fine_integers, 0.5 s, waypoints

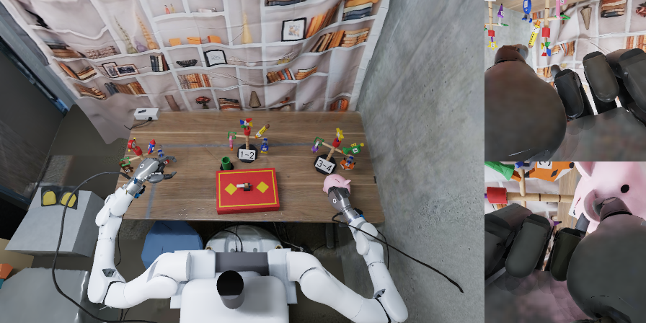R 414 -500 116, 74 -47 -48, -65 -69 -31, 10, tips -33 -154 230, -33 -171 229, -9 -140 134, 11 -142 126, 27 -153 114. L 449 299 329, 26 -77 -58, 92 2 39, 39, tips -42 145 229, -42 194 229, -13 148 138, 9 151 137, 24 157 120. Camera -110 -33 1416, 47 2 -88, 0 -100 -2
41425,-49973,11585,23349,-11760,15395,977,-3284,-15423,22996,-3260,-17085,22915,-869,-14022,13437,1111,-14217,12611,2715,-15264,11372,44852,29865,32874,16970,14273,-4195,3916,-4233,14515,22853,-4203,19411,22938,-1308,14846,13842,904,15052,13717,2402,15733,11953

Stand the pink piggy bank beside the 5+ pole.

41559,-49864,14787,23360,-11717,15423,0,-3284,-15424,22995,-3259,-17083,22914,-870,-14023,13437,1112,-14215,12613,2715,-15265,11371,44850,29851,32852,16969,14282,-4201,3848,-4244,14495,22859,-4223,19466,22946,-1308,14846,13843,904,15052,13716,2402,15733,11953
